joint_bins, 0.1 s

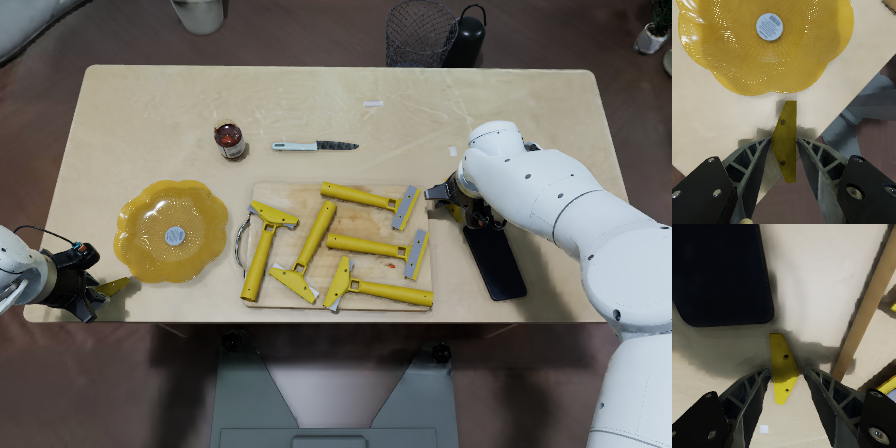R joints 0 -68 -48 -52 -49 -42 6, 568 -213 13, 17 4 -98, -22 97 0, 38. L joints 9 0 19 -98 -39 39 -41, 320 431 48, 13 -12 -98, -69 -72 0, 29. Camera 154 11 851, 38 1 -93, 6 -100 2

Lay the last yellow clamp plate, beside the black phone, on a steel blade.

128 128 128 128 128 128 128 109 128 128 128 128 128 128 128 82
